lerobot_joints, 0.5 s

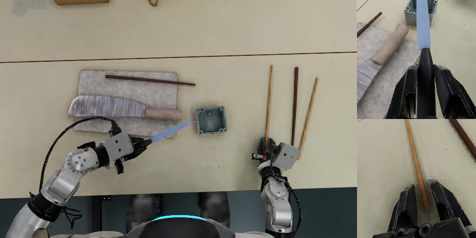R joints 21 -21 -13 -34 32 39 -6, 233 -250 9, 83 -11 -55, -14 -99 -1, 20. L joints -3 73 -4 -36 -47 31 -39, 218 97 93, 29 -76 -58, -93 -36 1, 20. Camera 148 4 850, 18 0 -98, -1 -100 0
{"right_j1.pos": 20.6, "right_j2.pos": -21.5, "right_j3.pos": -13.1, "right_j4.pos": -33.8, "right_j5.pos": 31.7, "right_j6.pos": 39.2, "right_j7.pos": -5.6, "right_grip.pos": 24, "left_j1.pos": -3.4, "left_j2.pos": 72.8, "left_j3.pos": -4.1, "left_j4.pos": -35.9, "left_j5.pos": -46.9, "left_j6.pos": 31.4, "left_j7.pos": -39.4, "left_grip.pos": 24}

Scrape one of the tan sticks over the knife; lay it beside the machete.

{"right_j1.pos": 20.3, "right_j2.pos": -21.1, "right_j3.pos": -11.5, "right_j4.pos": -31.0, "right_j5.pos": 30.0, "right_j6.pos": 36.2, "right_j7.pos": -4.9, "right_grip.pos": 0, "left_j1.pos": -3.4, "left_j2.pos": 72.8, "left_j3.pos": -4.1, "left_j4.pos": -35.9, "left_j5.pos": -46.9, "left_j6.pos": 31.4, "left_j7.pos": -39.4, "left_grip.pos": 0}
